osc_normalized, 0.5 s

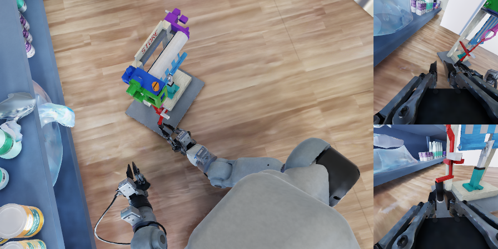R 442 -160 102, 97 4 -23, 4 -100 -1, 18. L 396 27 197, 78 -42 -46, -27 -90 35, 17. Camera 116 44 1433, 19 -20 -96, -72 -69 0

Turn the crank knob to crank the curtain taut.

[0.043, -0.117, -0.001, 0.016, 0.006, 0.030, 1.00, 0.000, 0.000, 0.000, 0.000, 0.000, 0.000, 0.68]
